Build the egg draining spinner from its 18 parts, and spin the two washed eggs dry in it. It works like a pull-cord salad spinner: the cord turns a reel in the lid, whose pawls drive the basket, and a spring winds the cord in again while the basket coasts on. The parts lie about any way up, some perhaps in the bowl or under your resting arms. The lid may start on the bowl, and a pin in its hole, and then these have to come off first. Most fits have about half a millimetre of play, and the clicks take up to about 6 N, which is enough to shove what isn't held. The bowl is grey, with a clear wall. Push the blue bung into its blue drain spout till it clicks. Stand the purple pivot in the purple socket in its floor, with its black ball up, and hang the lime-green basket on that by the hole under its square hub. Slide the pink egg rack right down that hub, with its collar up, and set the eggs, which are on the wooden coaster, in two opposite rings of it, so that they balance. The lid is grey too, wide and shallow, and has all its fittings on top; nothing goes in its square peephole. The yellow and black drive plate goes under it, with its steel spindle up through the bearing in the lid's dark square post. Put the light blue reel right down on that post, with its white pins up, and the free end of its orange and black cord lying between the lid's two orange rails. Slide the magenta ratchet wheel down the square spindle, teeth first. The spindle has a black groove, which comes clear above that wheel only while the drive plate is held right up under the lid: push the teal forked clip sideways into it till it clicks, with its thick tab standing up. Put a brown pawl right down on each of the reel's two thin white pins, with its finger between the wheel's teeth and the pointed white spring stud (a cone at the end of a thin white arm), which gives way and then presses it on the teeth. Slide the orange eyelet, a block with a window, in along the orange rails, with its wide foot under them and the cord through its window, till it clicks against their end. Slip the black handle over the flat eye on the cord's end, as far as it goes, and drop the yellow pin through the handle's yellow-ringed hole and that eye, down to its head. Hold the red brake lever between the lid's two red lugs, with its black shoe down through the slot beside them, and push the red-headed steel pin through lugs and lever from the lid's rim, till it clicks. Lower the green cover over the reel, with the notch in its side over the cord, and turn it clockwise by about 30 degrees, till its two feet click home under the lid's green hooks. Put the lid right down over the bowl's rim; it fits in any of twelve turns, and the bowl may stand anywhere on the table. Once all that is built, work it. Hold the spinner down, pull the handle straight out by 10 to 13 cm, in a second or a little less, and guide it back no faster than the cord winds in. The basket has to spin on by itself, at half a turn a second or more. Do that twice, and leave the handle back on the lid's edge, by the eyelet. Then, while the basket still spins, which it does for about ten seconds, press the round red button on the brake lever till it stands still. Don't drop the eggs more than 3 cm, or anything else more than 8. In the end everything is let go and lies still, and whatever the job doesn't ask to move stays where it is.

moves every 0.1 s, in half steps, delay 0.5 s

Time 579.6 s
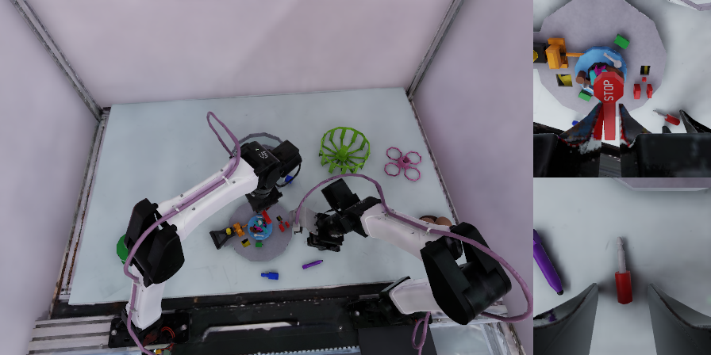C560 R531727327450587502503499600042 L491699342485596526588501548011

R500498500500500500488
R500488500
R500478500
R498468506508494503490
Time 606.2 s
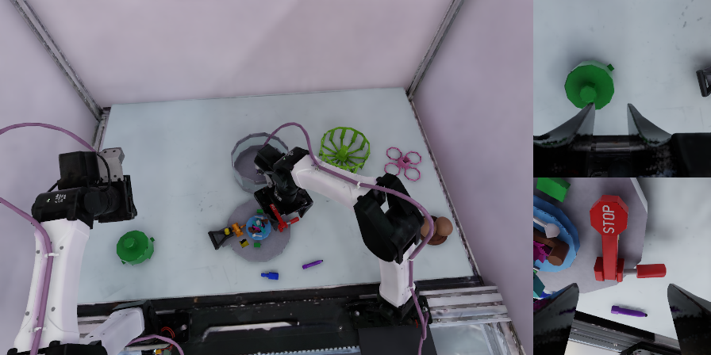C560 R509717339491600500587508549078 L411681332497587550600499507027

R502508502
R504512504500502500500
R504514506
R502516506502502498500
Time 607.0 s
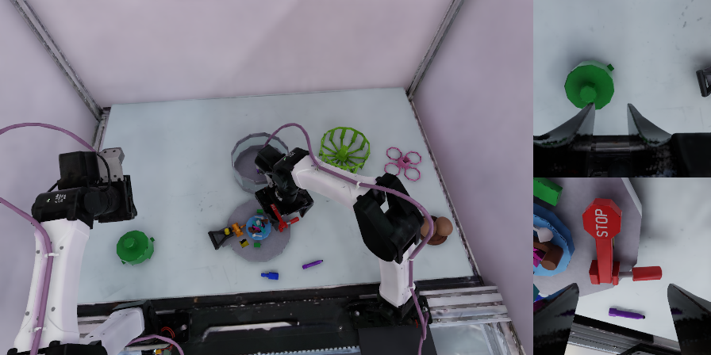C560 R509718339492600501587506548078 L411681332497587550600499507027

hold
R498500502500502500466
R496500502500502500466
R498500502500502500475
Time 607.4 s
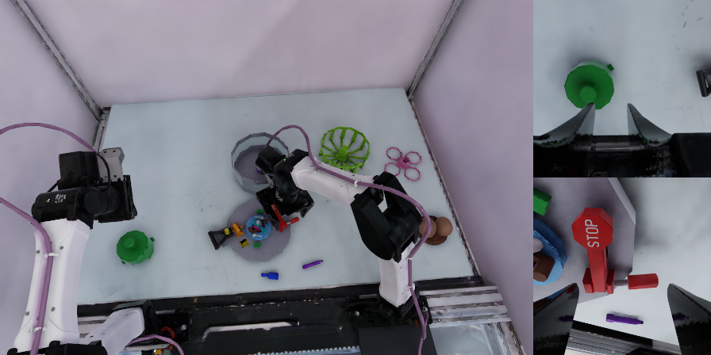C560 R510720340493600502588505548078 L411681332497587550600499507027

R502502502500500498489
hold
R502502502
R502502502
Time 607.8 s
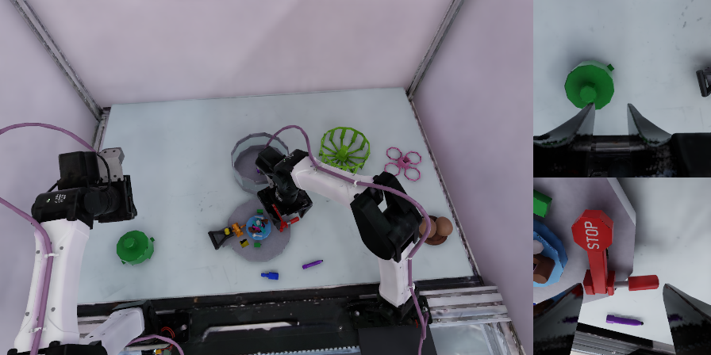C560 R509720340492600502588506547055 L411681332497586550600499507027

R502502502500498498507
R504502502
R504502502
R502502502500498498520
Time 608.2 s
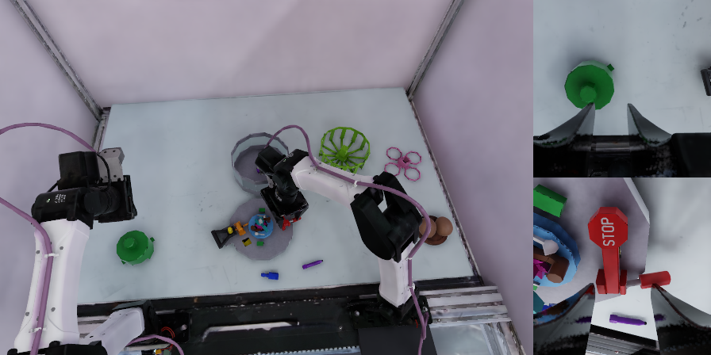C560 R509720340492600502588506546048 L411681332497587550600499507027

R502502502500498498520
R502502502500498498516
hold
hold
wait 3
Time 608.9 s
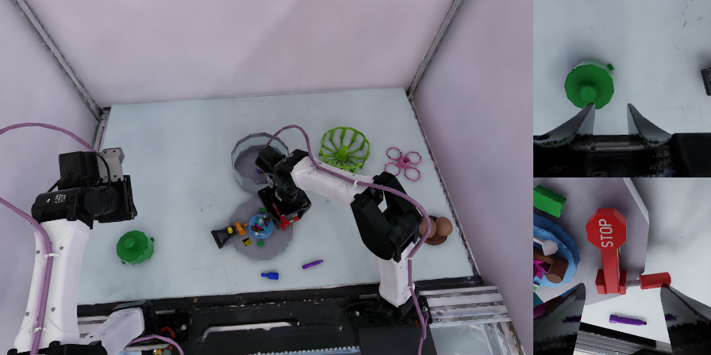C560 R509720340492600502588506546066 L411681332497587550600499507027

hold
hold
R500488502
R500478502
R500462502
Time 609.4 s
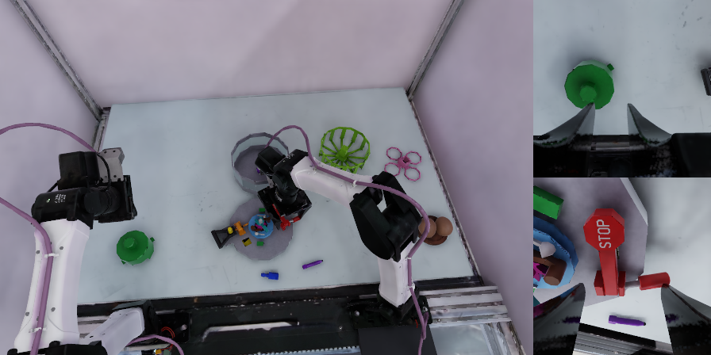C560 R509720340493600502588505546066 L411681332497587550600499507027

R500446500
R504448500500500502515
R508454501500500502515
R514470501500498502511
R514478503500496504500
R508480503502496506500
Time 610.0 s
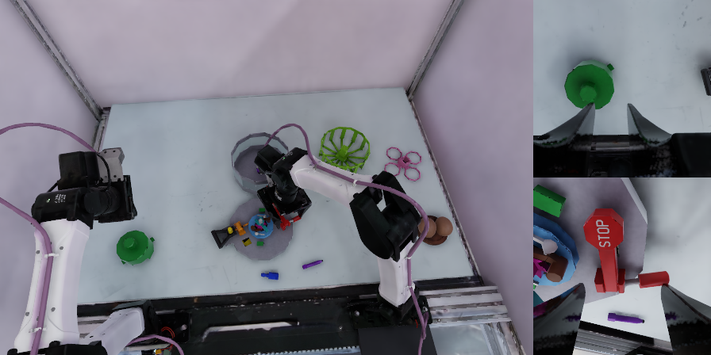C560 R509719341493600501588505547066 L411681332497587550600499507027

R502486500502498506500
R498492496502498506500
R496498494502500506500
R496504494502500506500
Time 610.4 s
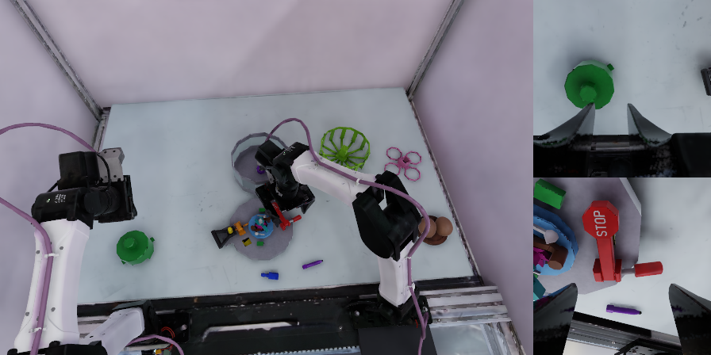C560 R510716341494600500588505547081 L411681332497587550600499507027

R496504494502500506500
R494500496502500506500
R494496496502500506500
R494496496502500506500
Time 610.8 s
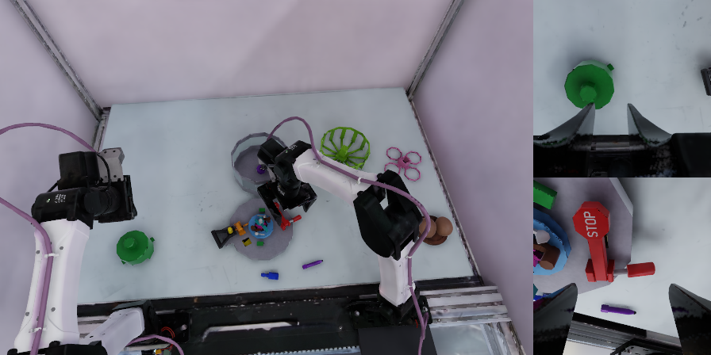C560 R512716342495600500587505548081 L411681332497587550600499507027

R495494494
R496494494
R496494494
R494490498
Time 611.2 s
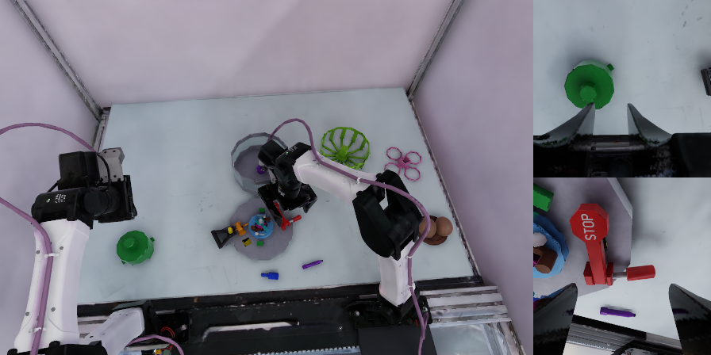C560 R512717342494600500587505549081 L411681332497587550600499507027

R494486500502500506500
R494484502
R496486502
R498490500
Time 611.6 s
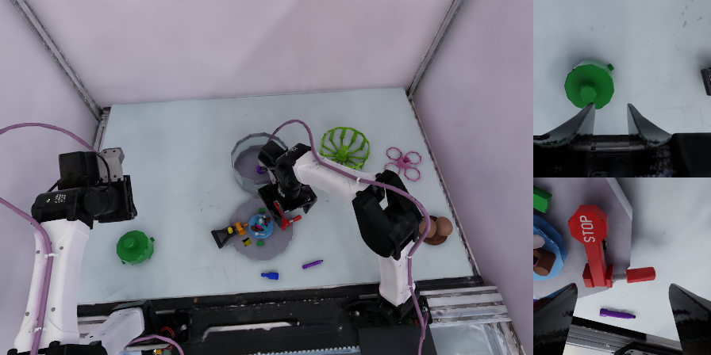C560 R512718342495600500587505549081 L411681332497587550600499507027

hold
hold
hold
hold
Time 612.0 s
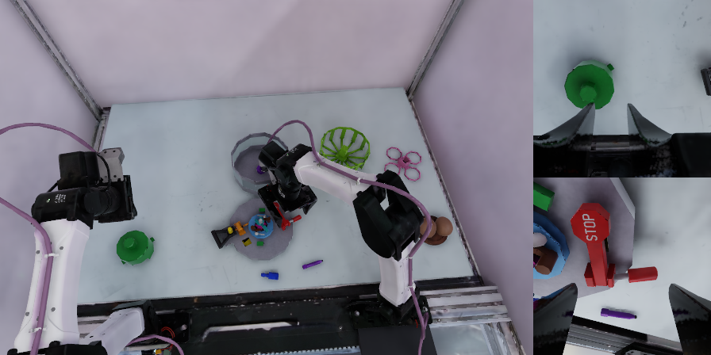C560 R511717342493600500587506549081 L411681332497587550600499507027

R500506500
R500512500
R498516498
R496520496
R496522496
R496522498
R498520500
R498516500
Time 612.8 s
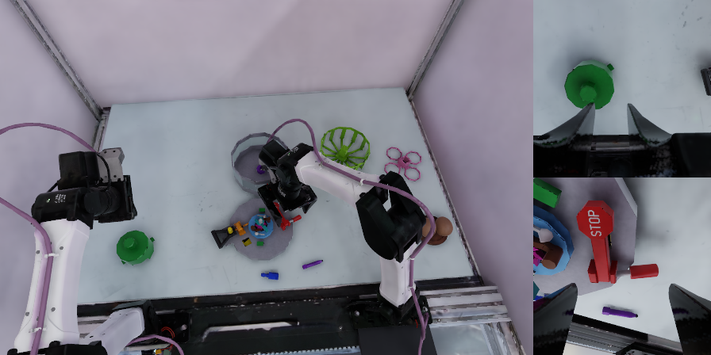C560 R511716342492600501587507549081 L411681332497587550600499507027

R500516498
R500514496
R500514496
R500514496
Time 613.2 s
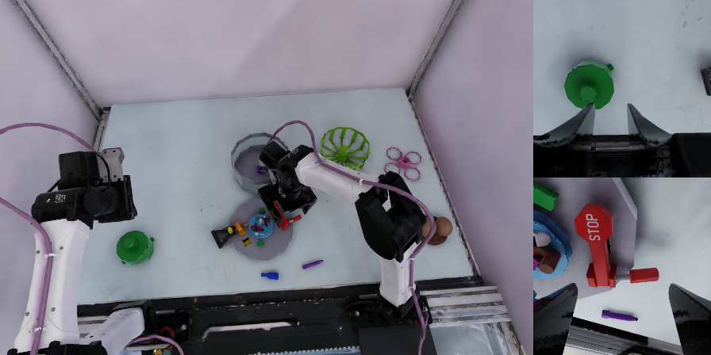C560 R511718342491600502587507549081 L411681332497587550600499507027

R500512496
R500512496
R500512496
R500510496
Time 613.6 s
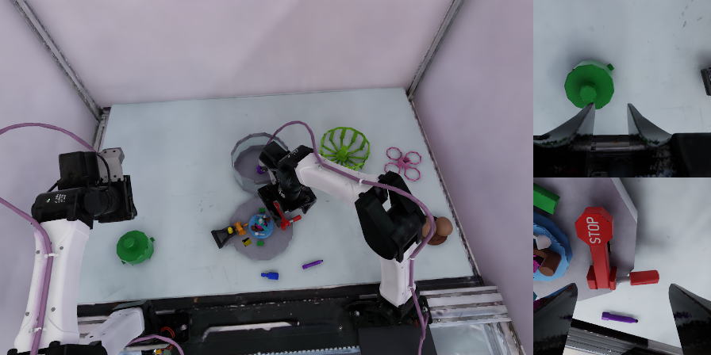C560 R511718342491600502587507549081 L411681332497587550600499507027

R500506498
hold
hold
hold
R498498500500498500463
